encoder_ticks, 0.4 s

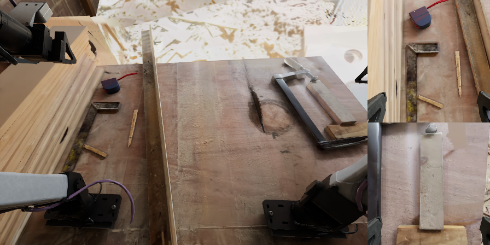R joints -44 116 107 -63 -23 -50, 376 -574 189, 48 7 -87, 16 -99 0, 89. L joints 13 73 89 -75 6 11, 282 347 318, 52 1 -85, 0 -100 -1, 90. Camera -83 3 562, 59 4 -81, 4 -100 -2
1546,3368,3270,1334,1785,1483,89,2199,2880,3065,1189,2118,2179,90

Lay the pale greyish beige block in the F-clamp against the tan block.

done
